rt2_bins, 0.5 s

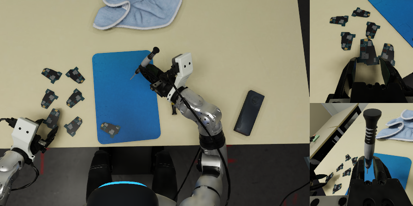R 379 -41 165, 68 67 -28, 51 -72 -48, 14. L 235 239 48, 68 -36 -63, -45 -89 2, 44. Camera 154 -1 855, 18 -9 -98, -2 -100 9

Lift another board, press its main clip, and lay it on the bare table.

0 128 128 128 128 128 128 255 121 139 114 128 127 131 165
